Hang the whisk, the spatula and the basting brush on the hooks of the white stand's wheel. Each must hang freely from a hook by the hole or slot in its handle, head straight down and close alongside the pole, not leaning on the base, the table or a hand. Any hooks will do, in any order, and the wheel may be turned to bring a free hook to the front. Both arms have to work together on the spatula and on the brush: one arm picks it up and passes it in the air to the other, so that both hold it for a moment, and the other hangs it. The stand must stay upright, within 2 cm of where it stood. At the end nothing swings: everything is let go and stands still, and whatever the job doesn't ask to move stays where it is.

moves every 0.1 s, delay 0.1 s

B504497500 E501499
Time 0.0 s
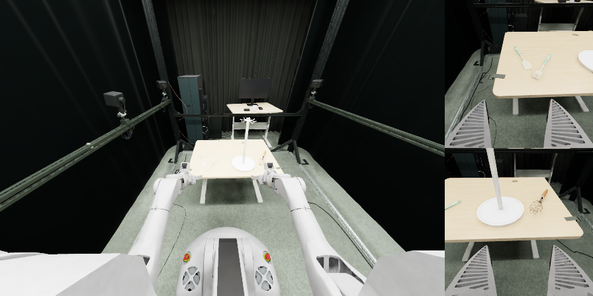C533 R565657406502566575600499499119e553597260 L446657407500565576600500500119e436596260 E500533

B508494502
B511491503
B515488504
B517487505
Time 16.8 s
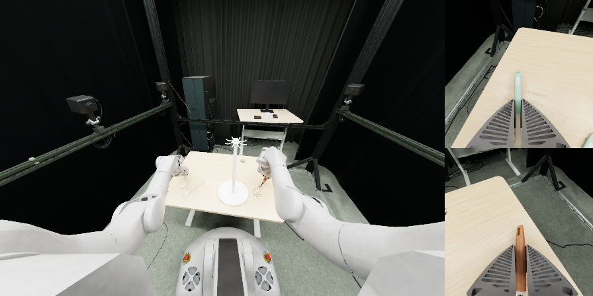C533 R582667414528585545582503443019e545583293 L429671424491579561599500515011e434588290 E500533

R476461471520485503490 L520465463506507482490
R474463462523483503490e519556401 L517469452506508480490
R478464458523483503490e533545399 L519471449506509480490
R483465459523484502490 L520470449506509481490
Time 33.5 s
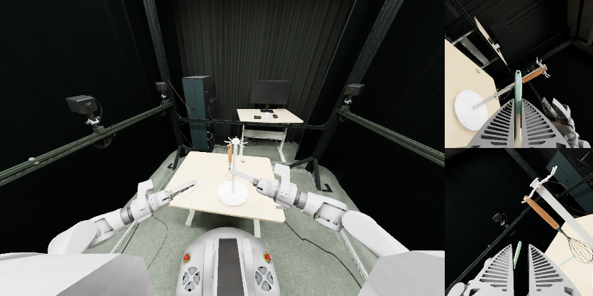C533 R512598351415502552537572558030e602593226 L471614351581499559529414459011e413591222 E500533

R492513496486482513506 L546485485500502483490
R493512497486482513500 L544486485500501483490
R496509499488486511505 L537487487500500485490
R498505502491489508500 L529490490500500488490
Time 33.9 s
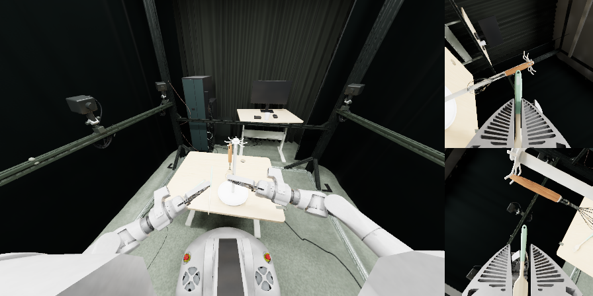C533 R508604348405493529508588548037e603595244 L489609345580481557508409458011e423596220 E500533

R498502501495494505500 L515494495500500493490e507502498
R500500503 L504498499
hold
R498501498
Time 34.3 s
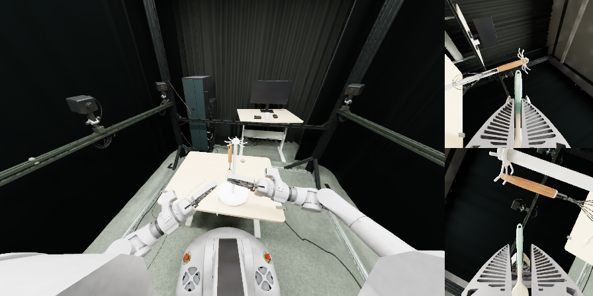C533 R508604349403489523500590543039e602595252 L495607343578474557500409458011e427597218 E500533

R498502498
R499501499
R499501499
hold
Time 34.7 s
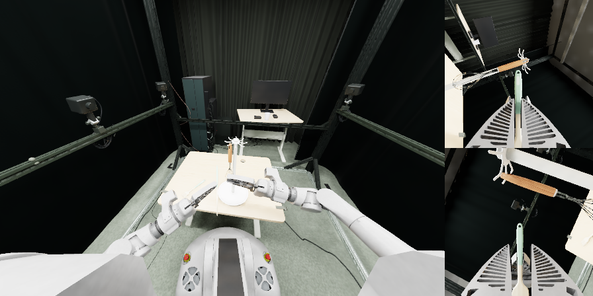C533 R508604348403489523499591542039e601596252 L495607343578474557500409458011e427597218 E500533

R484498504
R468496508499500499500
R462491510500499500493
R464490509500499501493
R480493507500500501464
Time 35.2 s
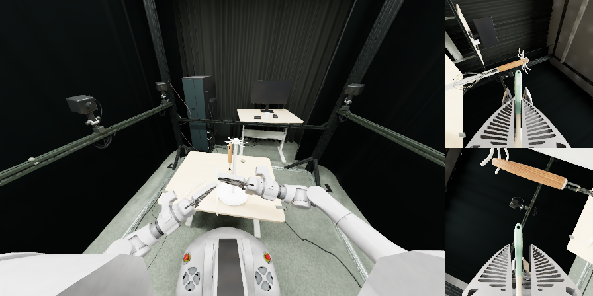C533 R496604351403490523500591541034e597598255 L495607343578474557500409458011e427597218 E500533

R493495503500500501469
R499498501500501500488
R500498501500501500488
R500498501500500500487
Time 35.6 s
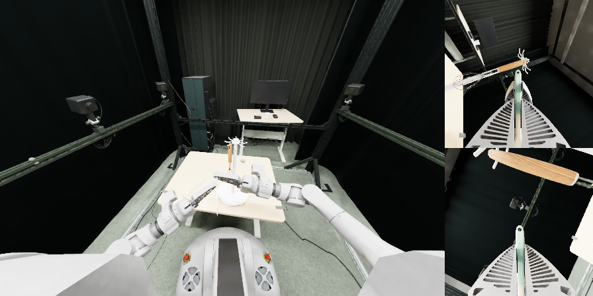C533 R493603352403490523500591541013e594599256 L495607343578474557500409458011e427597218 E500533

hold
hold
hold
hold
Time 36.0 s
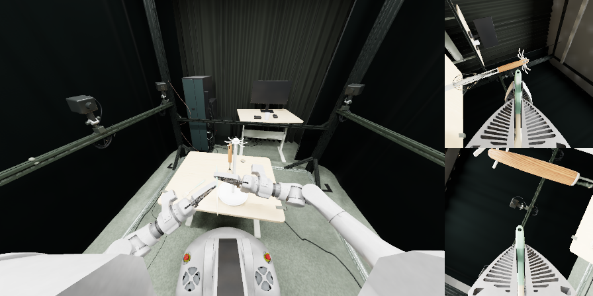C533 R493603352403490522500591541013e594599256 L495607343578474557500409458011e427597218 E500533

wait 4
L501500500500500500523
L501500500500500500523
L501500500500500500519
hold
hold
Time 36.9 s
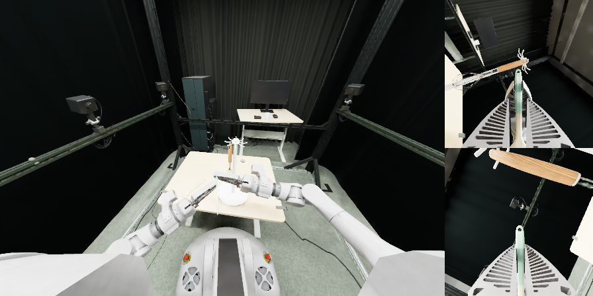C533 R492603352403490522500591541013e594598256 L495607343578474557500409458031e427597218 E500533

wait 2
L491504494500499504500
L483507487499499507500
R511497502506504496490 L473515487499498512505
R520494503511508491490 L470519490499498515505
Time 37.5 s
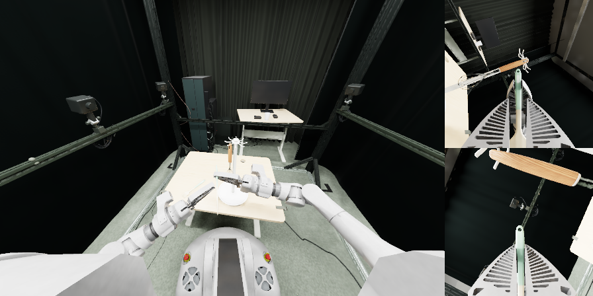C533 R494601353403490524502590544013e596598254 L489609340579480558508409459033e423594216 E500533

R528494501516510486490 L474529510501501520500
R531494499517511484490 L480536529503504525500
R533493500518512484490 L480536542504505527500
R532494499518512484490 L480533544505505526500
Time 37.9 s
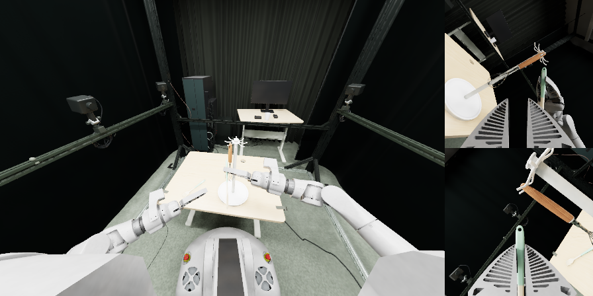C533 R507597356408502539528573562013e604594242 L481623347584506555534417456034e414591222 E500533

R530495499518512484490 L479533545505505526500
R528494499517512484490 L479533546505505527500
R525494501517512485490 L478532546506505527500
R522494502518512485490e494495465 L477531546506505527500
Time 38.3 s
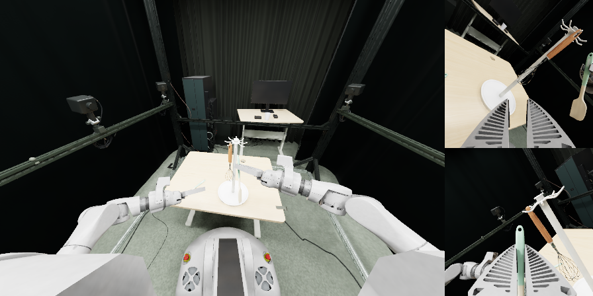C533 R520593358418509557554546571013e607590228 L474640363580534549558436449034e405588241 E500533

R525490510518512485490e492498473 L477531547506505526500
R530485518518512486490 L477529548506505526500
R524487522519513485490 L476529549506504527496
R515489522519513485490 L476527549506504526500
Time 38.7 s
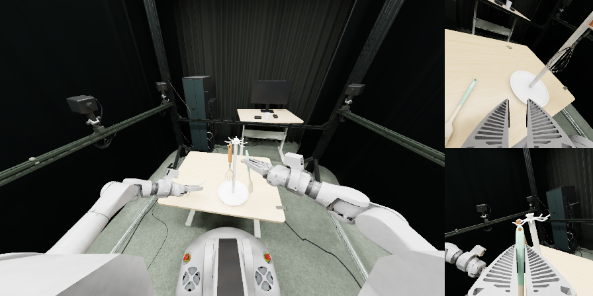C533 R530590364430509571571517568013e606589220 L468654376568557545571461442034e402583257 E500533

R501494520511507492490 L479525545505504522500
R495499521504502498490 L480523544505503518500
R495502518 L481523542504503515500
R496503512 L484524539504502514500
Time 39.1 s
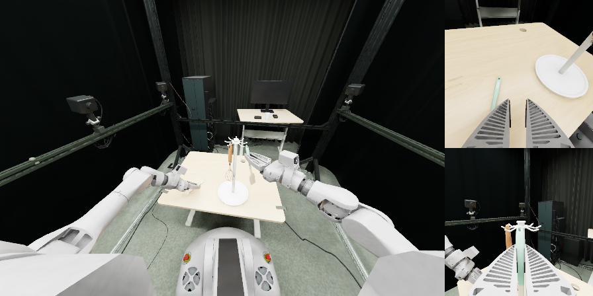C533 R530588372437505578578501563013e603591221 L460668391551574544576486436030e404580273 E500533

R498503505 L487518534504502511500
R500503502 L492514527503502508500
R501504501 L495505518502500504500
R500504501 L499498510
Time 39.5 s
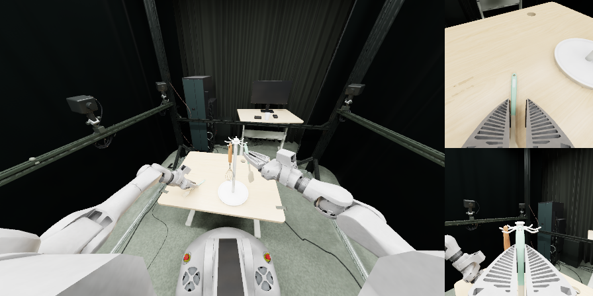C533 R530588374437505578578500563013e603592224 L455678401541579545575499434030e409578284 E500533

R500504500 L499497504
R500502500 L498498503
L498498503
L498498503
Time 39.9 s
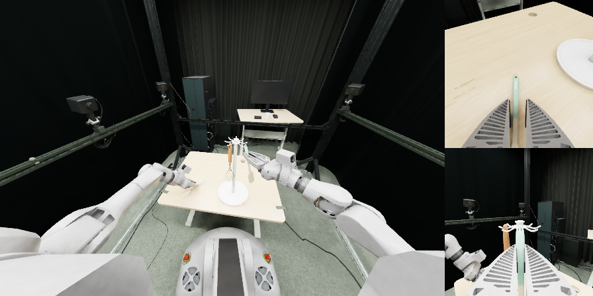C533 R530589374437505578578500563013e603592224 L456677402541579546575499434030e410577285 E500533

L499498502
hold
hold
hold
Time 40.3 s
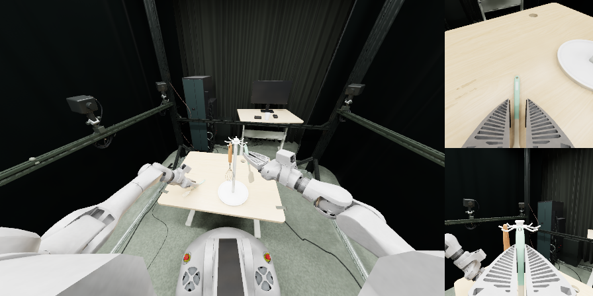C533 R530589374437505578578500563013e603592224 L455677402541579546575500434030e410577285 E500533

hold
R500501501
R499503502
R499503503
R500501503
R500500502
R499500501
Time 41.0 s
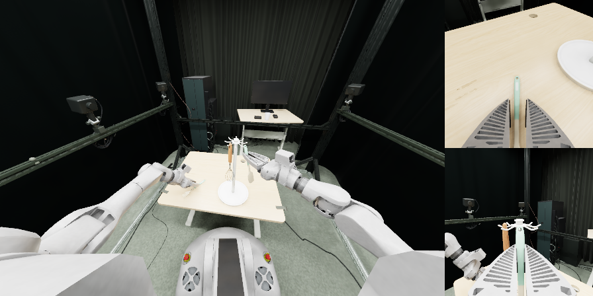C533 R529590375437506578578500563013e602593225 L455677402541579546575500434030e410577285 E500533

hold
R499500502
hold
hold
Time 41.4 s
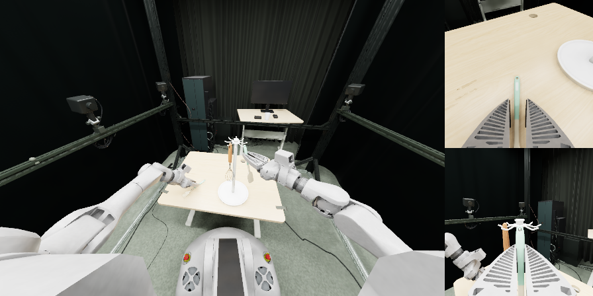C533 R529590375437506578578500563013e602593225 L455677402541579546575500434030e410577285 E500533

hold
R499500501
R499500501
R500500501
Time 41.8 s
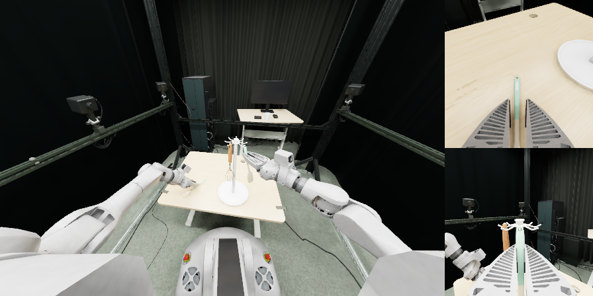C533 R529590375437506578578500563013e602593225 L455677402541579546575500434030e410577285 E500533

R499501501
R498500502
R499500502
R499500503
